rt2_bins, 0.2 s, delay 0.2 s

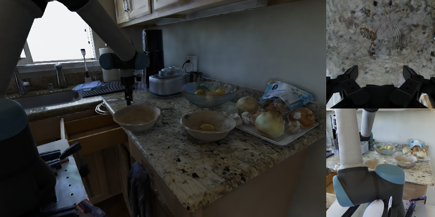R 492 423 22, 0 0 -100, -52 -85 0, 85. Camera 108 -482 350, 52 77 -36, 82 -57 -4

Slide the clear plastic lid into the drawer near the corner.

0 125 137 128 129 129 150 0
